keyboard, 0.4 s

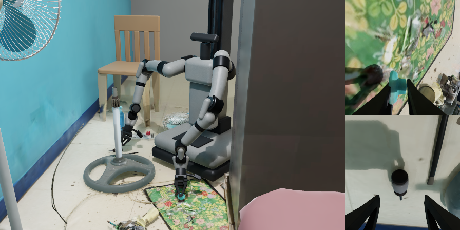R -333 954 2071, -37 93 -9, 22 -1 -97, 55. L 42 976 1485, -1 68 -73, -1 -73 -68, 17. Camera 1021, 0 34 94, 100 0 0

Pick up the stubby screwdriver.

R> a7 f16 w1 L> d1 f14 s1 x17
